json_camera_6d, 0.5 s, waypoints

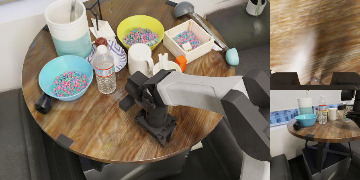R 90 155 834, 0 57 82, 67 -60 42, 19. Camera 792, 0 -57 -82
{"arm": {"position": [0.090, 0.155, 0.834], "rotation": [-0.738, -0.555, 0.384, 0.675, -0.604, 0.424], "gripper": 0.019}}

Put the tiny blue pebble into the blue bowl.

{"arm": {"position": [0.089, 0.159, 0.844], "rotation": [-0.737, -0.550, 0.393, 0.676, -0.602, 0.424], "gripper": 0.020}}
